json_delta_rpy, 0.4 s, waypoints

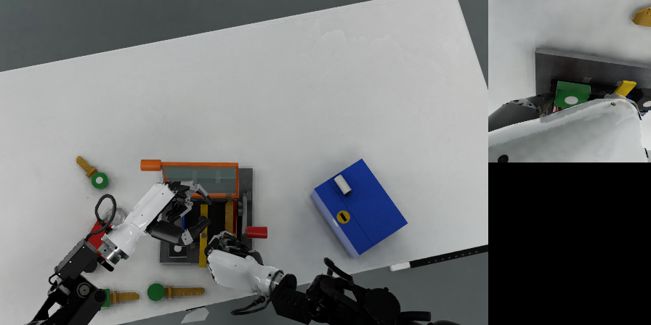R 316 10 53, 50 -3 -87, 7 100 1, 35, tips -18 113 202, -19 173 220, -32 110 174, -53 115 167, -72 125 156. L 357 33 268, -33 -95 -1, 93 -32 18, 25, tips 30 115 189, 33 176 200, 39 126 148, 60 131 142, 81 134 135. Camera 170 16 1276, 25 -6 -97, -24 -97 0

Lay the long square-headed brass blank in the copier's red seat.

{"right": {"position": {"x": 0.6, "y": 0.0, "z": 8.6}, "rotation": {"roll": -0.4, "pitch": -0.1, "yaw": 0.6}, "grip": 0.00, "thumb": {"thumb_x": 0.0, "thumb_y": -0.4, "thumb_z": 0.1}, "index": {"index_x": 0.0, "index_y": 0.3, "index_z": 0.0}}, "left": {"position": {"x": 0.3, "y": 0.1, "z": 0.0}, "rotation": {"roll": -0.2, "pitch": -0.2, "yaw": 0.5}, "grip": 0.37, "thumb": {"thumb_x": 0.0, "thumb_y": 0.4, "thumb_z": 0.0}, "index": {"index_x": 0.0, "index_y": -0.9, "index_z": -0.1}}}
